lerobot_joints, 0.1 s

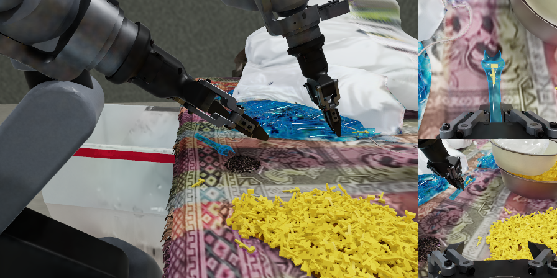R joints -116 71 72 136 24 -33 -37, 304 -332 152, 79 21 -57, 26 -96 2, 90. L joints -10 -86 60 -75 -135 19 -67, 543 -166 70, 37 -19 -91, -17 -98 14, 15. Camera 181 -737 301, 16 92 -37, 98 -18 0
{"right_j1.pos": -116.0, "right_j2.pos": 71.5, "right_j3.pos": 71.5, "right_j4.pos": 136.2, "right_j5.pos": 24.4, "right_j6.pos": -33.0, "right_j7.pos": -36.9, "right_grip.pos": 100, "left_j1.pos": -10.4, "left_j2.pos": -85.8, "left_j3.pos": 60.2, "left_j4.pos": -75.0, "left_j5.pos": -134.9, "left_j6.pos": 19.4, "left_j7.pos": -66.8, "left_grip.pos": 16}

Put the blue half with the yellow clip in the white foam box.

{"right_j1.pos": -116.0, "right_j2.pos": 71.5, "right_j3.pos": 71.5, "right_j4.pos": 136.2, "right_j5.pos": 24.4, "right_j6.pos": -33.0, "right_j7.pos": -36.9, "right_grip.pos": 100, "left_j1.pos": -10.0, "left_j2.pos": -84.6, "left_j3.pos": 60.1, "left_j4.pos": -79.5, "left_j5.pos": -135.9, "left_j6.pos": 16.3, "left_j7.pos": -69.8, "left_grip.pos": 0}
